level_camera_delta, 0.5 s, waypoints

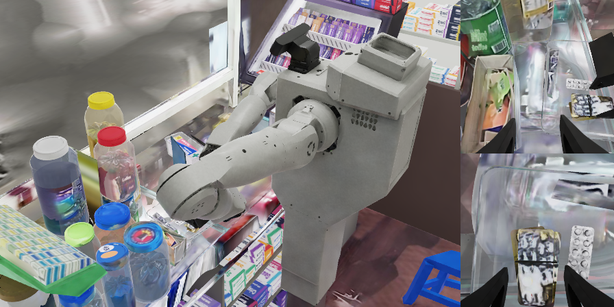R -121 1228 1412, -27 90 -35, -79 0 61, 51. L -137 1120 1286, -66 58 48, 59 2 80, 39. Camera 1275, 0 56 83, 100 0 0

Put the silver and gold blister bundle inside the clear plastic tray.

R541445561500501500502 L500500500500500500501
